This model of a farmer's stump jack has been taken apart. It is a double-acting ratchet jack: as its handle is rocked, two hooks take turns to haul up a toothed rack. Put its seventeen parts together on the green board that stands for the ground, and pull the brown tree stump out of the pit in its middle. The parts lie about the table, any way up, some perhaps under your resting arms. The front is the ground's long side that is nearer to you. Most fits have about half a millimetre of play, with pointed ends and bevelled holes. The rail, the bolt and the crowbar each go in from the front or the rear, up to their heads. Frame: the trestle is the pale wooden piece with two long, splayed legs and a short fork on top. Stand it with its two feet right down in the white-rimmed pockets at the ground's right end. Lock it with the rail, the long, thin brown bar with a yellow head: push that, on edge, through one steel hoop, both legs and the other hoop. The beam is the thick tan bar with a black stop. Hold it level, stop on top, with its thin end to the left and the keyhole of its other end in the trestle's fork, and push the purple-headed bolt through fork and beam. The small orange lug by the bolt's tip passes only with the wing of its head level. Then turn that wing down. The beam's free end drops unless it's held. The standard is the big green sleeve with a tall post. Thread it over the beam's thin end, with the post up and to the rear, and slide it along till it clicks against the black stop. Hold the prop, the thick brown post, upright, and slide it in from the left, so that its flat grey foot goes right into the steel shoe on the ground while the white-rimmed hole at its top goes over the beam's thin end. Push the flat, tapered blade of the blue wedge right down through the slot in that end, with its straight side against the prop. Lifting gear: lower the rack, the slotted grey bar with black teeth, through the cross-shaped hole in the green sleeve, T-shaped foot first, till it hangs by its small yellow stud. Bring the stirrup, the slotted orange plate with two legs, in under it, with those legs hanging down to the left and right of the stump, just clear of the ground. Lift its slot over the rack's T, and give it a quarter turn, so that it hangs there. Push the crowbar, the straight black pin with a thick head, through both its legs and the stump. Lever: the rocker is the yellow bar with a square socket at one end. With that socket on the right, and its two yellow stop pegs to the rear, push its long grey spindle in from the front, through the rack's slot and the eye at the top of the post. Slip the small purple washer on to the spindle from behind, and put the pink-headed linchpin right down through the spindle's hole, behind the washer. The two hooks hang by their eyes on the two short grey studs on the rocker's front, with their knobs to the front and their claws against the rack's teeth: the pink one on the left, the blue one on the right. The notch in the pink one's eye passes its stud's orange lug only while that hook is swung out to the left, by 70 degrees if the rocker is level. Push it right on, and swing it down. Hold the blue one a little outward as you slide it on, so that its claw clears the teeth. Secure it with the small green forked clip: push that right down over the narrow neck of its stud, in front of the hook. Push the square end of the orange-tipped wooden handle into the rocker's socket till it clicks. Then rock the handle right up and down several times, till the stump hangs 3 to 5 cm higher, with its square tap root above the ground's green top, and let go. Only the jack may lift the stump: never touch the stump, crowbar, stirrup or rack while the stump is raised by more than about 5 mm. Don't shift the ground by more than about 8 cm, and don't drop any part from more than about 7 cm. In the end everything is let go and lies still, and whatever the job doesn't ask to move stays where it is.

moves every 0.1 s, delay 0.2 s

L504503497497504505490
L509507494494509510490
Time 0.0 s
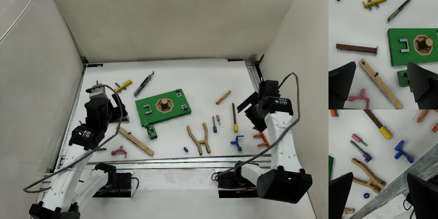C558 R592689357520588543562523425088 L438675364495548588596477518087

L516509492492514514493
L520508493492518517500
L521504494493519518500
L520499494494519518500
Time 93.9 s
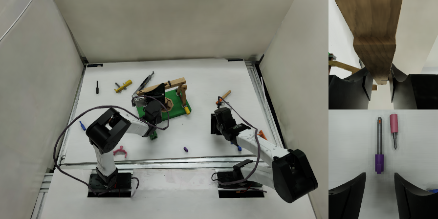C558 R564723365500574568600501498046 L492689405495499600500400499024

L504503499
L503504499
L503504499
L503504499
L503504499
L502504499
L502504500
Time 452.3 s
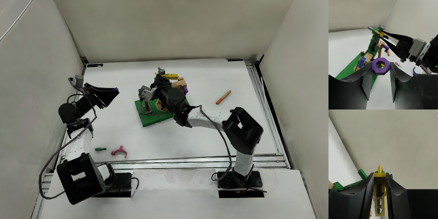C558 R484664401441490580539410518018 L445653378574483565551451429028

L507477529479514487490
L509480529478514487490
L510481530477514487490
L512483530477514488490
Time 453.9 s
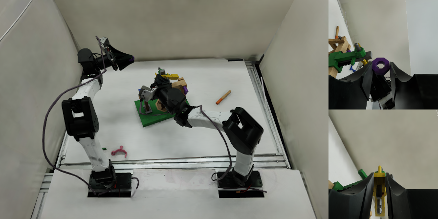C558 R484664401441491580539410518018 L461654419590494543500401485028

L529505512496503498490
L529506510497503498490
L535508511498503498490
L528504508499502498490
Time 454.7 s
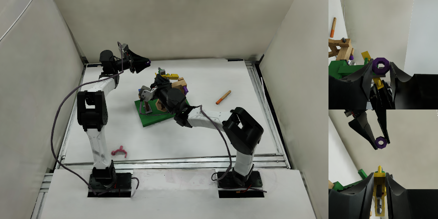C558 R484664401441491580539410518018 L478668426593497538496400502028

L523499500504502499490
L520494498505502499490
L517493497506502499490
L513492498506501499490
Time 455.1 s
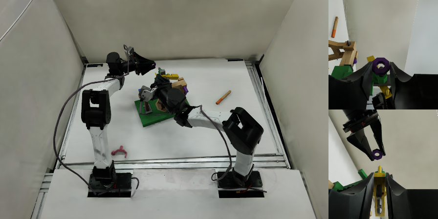C558 R484664401441491581539410518018 L484673427593499537496400505028

L511491495505501499490
L510491492504502499490
L510491489504502499490
L511491487503502499490
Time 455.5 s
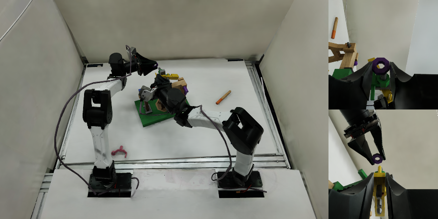C558 R484664401441491581539410518018 L486674427593498538496400504028

L511488486504502499490
L510484488505502499490
L508478490507502499490
L506475491508502499490
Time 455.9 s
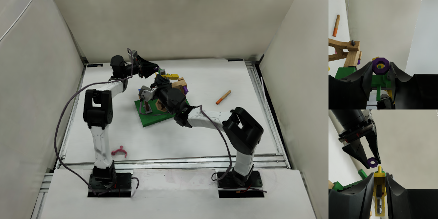C558 R484664401441491581539410518018 L487678425593500537497400508028

L506475491508502499490
L506475491508502499490
L506475491508502499490
L506476492507502499490
L504478493506501499490
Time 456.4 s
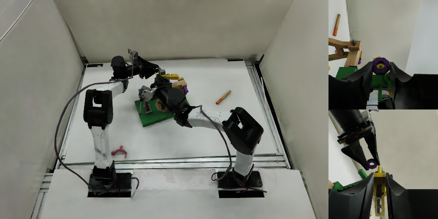C558 R484664401441491581539410518018 L488678425593499537497400507028

L502485495504501499490
L500494499
L499502501
L499506502
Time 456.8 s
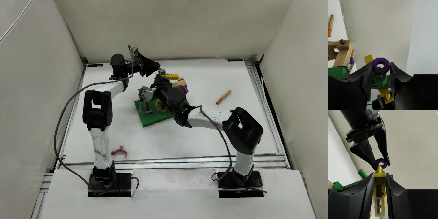C558 R484664401441491581539410518018 L489670423593496536496400500028

L499506502
L499506502
L499506502
L500506502
L500506502
L500505502
L500505502
L501504500
L502502499500500500490
L503503498
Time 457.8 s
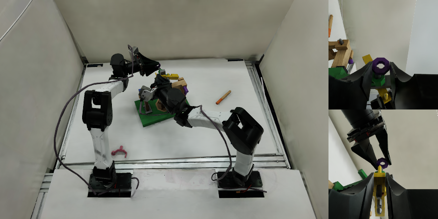C558 R484664401442491581539410518018 L489671423593496536495400501028

L503504497499499501490
L503504497
L503504496
L502503497
L501503497
L501502497
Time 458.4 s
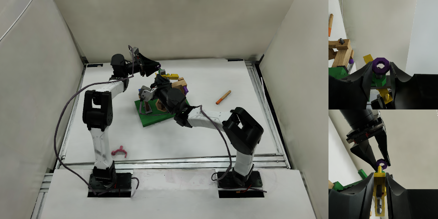C558 R484664401442491581539410518018 L490671423594496535495400502028

L501502497
L501501498
L501497498
L500494499
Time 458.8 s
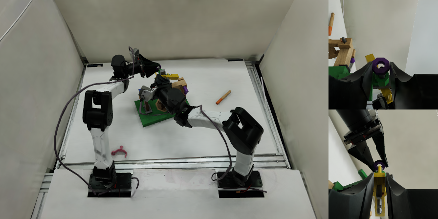C558 R484664401442491581539410518018 L490673422593498536496400504028

L500494499
L499493499
L499493498
L500494499
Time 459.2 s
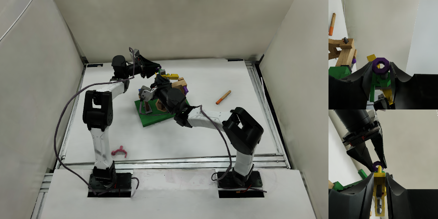C558 R484664401442491581539410518018 L490673423593498536496400503028

L500497499
hold
hold
hold
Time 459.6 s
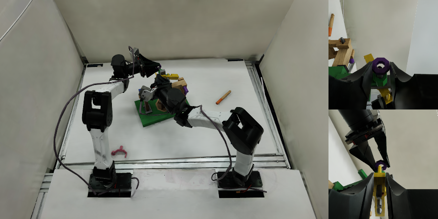C558 R484664401442491581539410518018 L490672422593497536496400502028

L500501499
L500500498
L501500497
L502500496
L502498495
L503498495
L502497496
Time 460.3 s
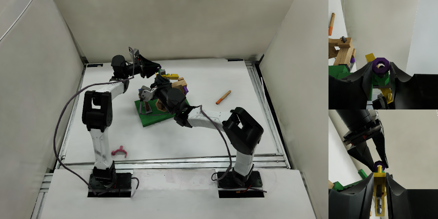C558 R484664401442491581539410518018 L490673421593498536496400503028

L502497497
L502497498
L501497498
L502497498
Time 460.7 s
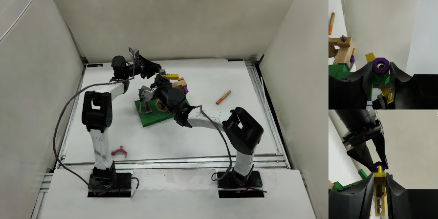C558 R484664401442491581539410518018 L490673421593498537496400503028

L502497498
L501497498
L500498498
hold
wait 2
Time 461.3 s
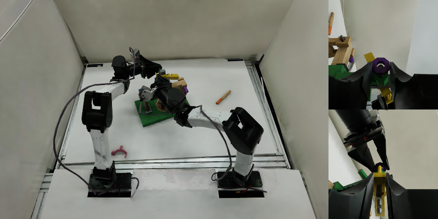C558 R484664401442491581539410518018 L491672420593497536496400502028

hold
L500500499
L500500497
L501500496
L501499495501500500490
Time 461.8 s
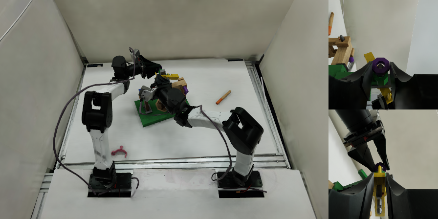C558 R484664401442491581539410518018 L491672420593497536496400502028

L503499494
L503499492
L504499491
L504500491
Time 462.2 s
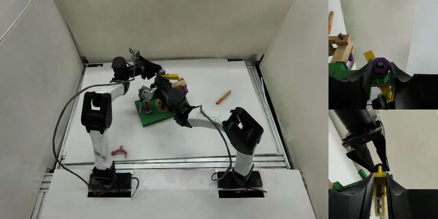C558 R484664401441491581539410518018 L491672418593497536496400502028

L503500494
L502500497
hold
hold
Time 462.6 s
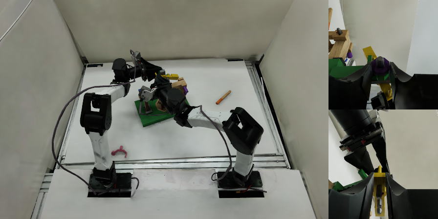C558 R484664401441491581539410518018 L492672415593497535496400502028

hold
R500500500500500500522 L500500501500500500523
R500500500501500500522 L499500500500500500523
R500500500501500500521 L499500500500500500522
R499498499
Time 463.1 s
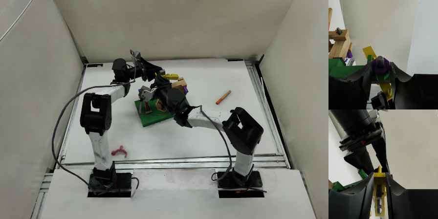C558 R484665401442492581538409518037 L492672415593497535496400501047

R500497500 L500501499499501500500
R501497500501501501500 L500502498499502500500
R502500491500501501500 L490502497500502500500
R503502481498501500500 L479502495501502500500
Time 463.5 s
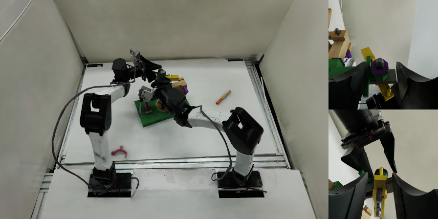C558 R484665401442492581538409518039 L492671415593496535496400500050

R507508470494501499500 L465503495504500501500
R510511462491500498500 L454502496506498502500
R510509463490499499500 L454500497508497503500
R519515475486502499500 L461498490513496505500
R529524488481505498500 L470498481517496506500
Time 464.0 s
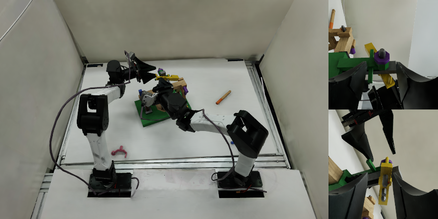C558 R487667392443498582536409522039 L481672415592496538497400497050

R526526495482505497500 L481499481515497506500
R531530497479506497500 L482498480517496507500
R535532498477508498500 L482498481519494508500
R540535497474510498500 L481501477521492509500
